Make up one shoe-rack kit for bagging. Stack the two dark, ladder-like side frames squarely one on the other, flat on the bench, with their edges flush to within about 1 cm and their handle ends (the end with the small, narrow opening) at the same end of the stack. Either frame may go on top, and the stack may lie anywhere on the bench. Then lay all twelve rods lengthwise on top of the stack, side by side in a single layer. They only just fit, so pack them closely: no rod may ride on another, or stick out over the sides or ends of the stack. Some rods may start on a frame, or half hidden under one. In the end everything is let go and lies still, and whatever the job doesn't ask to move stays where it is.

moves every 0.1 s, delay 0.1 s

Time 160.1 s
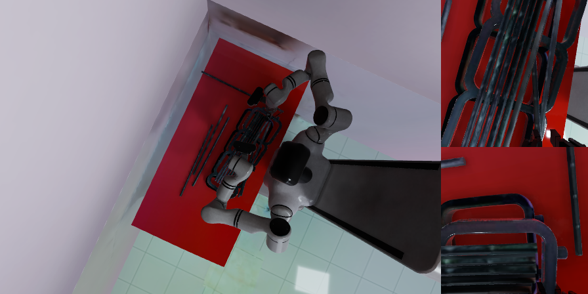C588 R567819307516598489556500583014e597742345 L534802239521597493595478476020e495739201

L500512488488505504500
L500513487487506505500
L501514489490505504500e505494518
L501515492494504502500e503496510
L500514496497502501500
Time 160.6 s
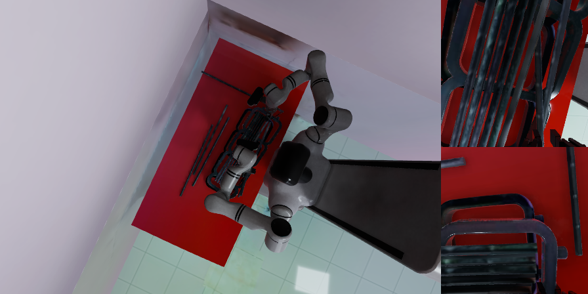C588 R567819307516598489556500583014e597742345 L534809232516595473594477475020e498739208

L501513497
L502510497
L502508497
L501505498
L500502499
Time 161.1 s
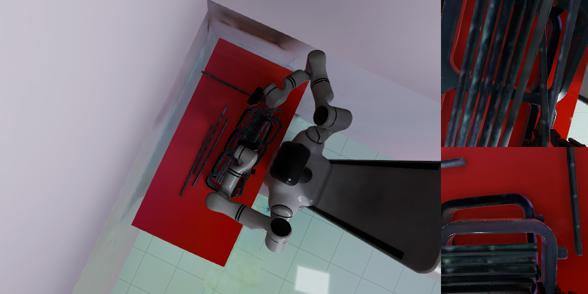C588 R567819307516598489556500583014e597742345 L535814231515595472594478474020e498740209

hold
hold
L500500500500500501480
L500500500500500501480
L500500500500501500490
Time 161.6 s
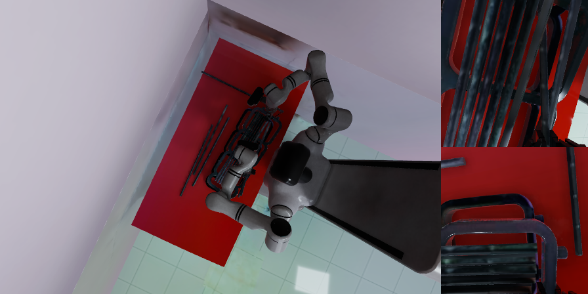C588 R567819307516598489556500583014e597742345 L535815231514595472594478474011e498741208

L500500500500501500490
L500500500500500500490
R500499500 L500499500
R500498500
R500497500 L498498493
R500497500 L495496487
L494496483
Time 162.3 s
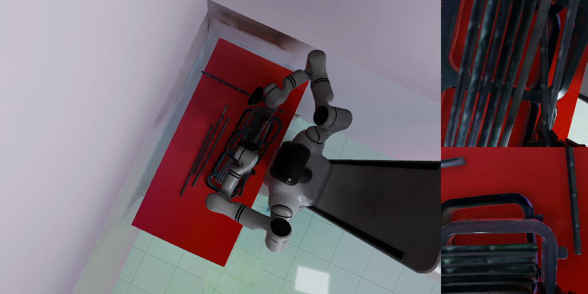C588 R567819307516598489556500583014e597742345 L534814230514595472594478473011e498740207

L494496484499499499490
L494496484499498498490
L494497484
L494497484
L494496483500499499490
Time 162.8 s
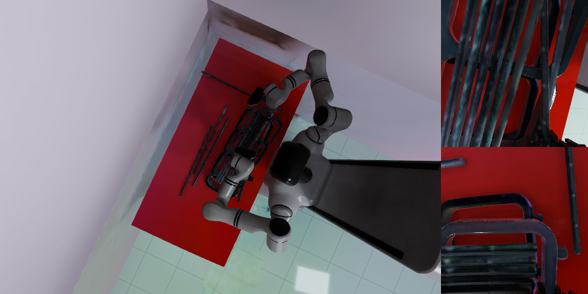C588 R567818307516598489556500583014e597742346 L532812222516595472594477474011e495740199

L493496483
L494496483499499498490e494492482
L494496484e494491483
L494497484
L495497484
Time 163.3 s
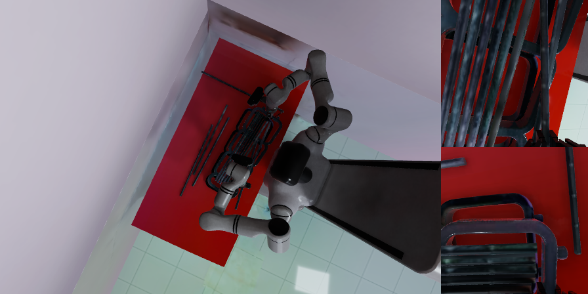C588 R567818307516598489556500583014e597742346 L529810214517594471593475474011e492737191

L494496484499498499490
L494496483
L494496483499499499490
L495496483
L494496484500498499490
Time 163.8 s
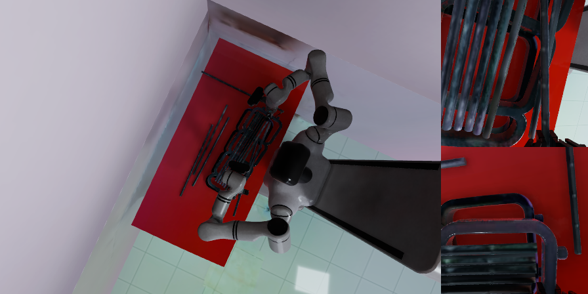C588 R567818307516598488556501583014e597742346 L526808206519594470593473474011e491735182

L494496484
L495497483499498499490
L495497483
L494496484499499499490e500489481
L497497490e500491488
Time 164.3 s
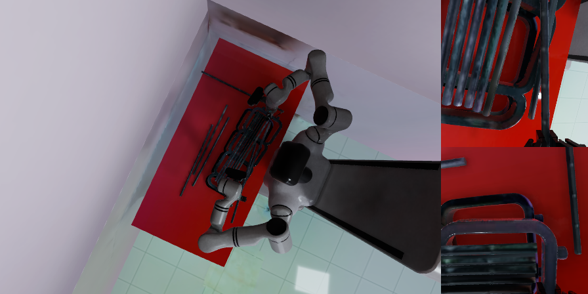C588 R567818307516598488556501583014e597742346 L523806198521593470593471475011e491733173

L499499496
hold
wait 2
L494501497501502501490
L487500494501505503490
L484500494501505504490
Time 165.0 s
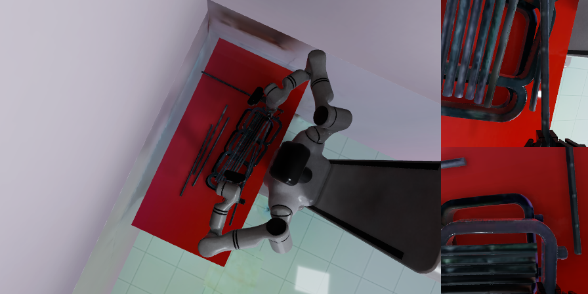C588 R567818307516598489556501583014e597742346 L521806195519593470592472473011e491730170

L483500494502505504490
L484500494503505504490
L485499495504505503490
L489498497506503501490
L491498498507501500490
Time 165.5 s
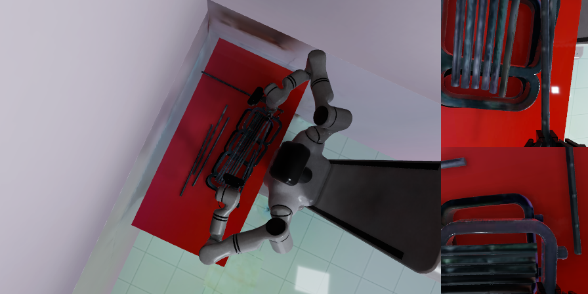C588 R567818307516598489556500583014e597742346 L514805193511596474590479462011e492727164

L492498498506501499490
L493497498506501499490
L493497505506501500490
L492498510506501500490
L489499525505501501490
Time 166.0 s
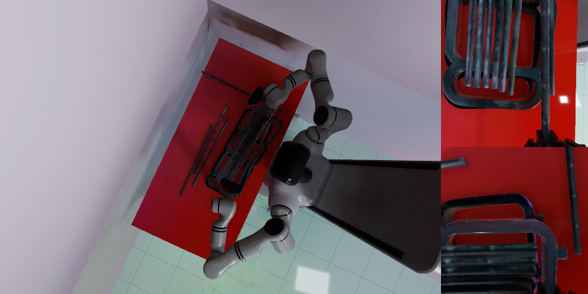C588 R567818307516598489556500583014e597742346 L510804194512598485588483456011e495724156

R499500500 L487499535504500503490
R497500500 L485497545505503504490
R496500500 L485497545504503504490
R495501500500498500490 L486497545504502504490
R494501500 L487497544504502504490
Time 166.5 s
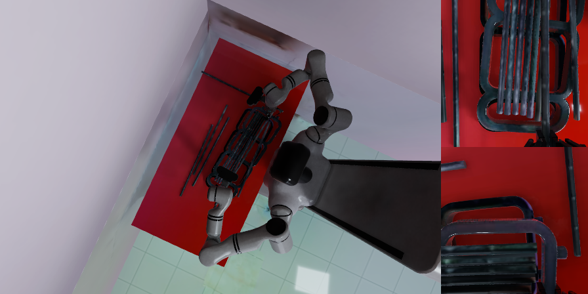C588 R566818308516598489556500583014e596742346 L503804212507599492588490454011e491726167

R493501499 L486498544505502504490
R493501499499498500490 L486498545505503504490e497506533
R493501500 L488497541504503503490e499505531
R493500499499498499490 L491497537503502503490
R492500498499498500490 L494497521502501502490
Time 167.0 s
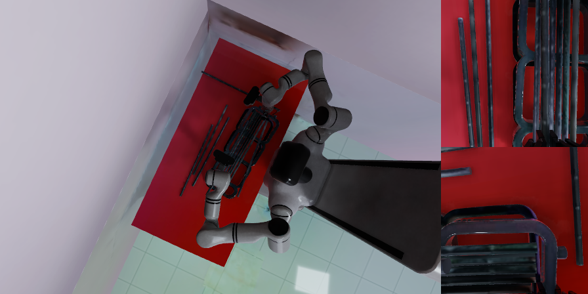C588 R562819309517598490554500584014e593742345 L496803233502600498587498451011e489728182

R492501499500498500490 L499498509
R493501499 L499499503
R494501499499498500490 L499498502
R495501499 L499498502
R496500498 L499498502
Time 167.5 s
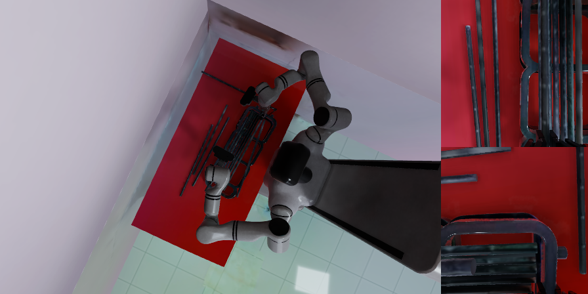C588 R559819310517598490551500586014e589742345 L496803236501600499587499451011e489728185

R497500498499499500490 L500499502
R498500498
R499500497
R500500497
R500500497
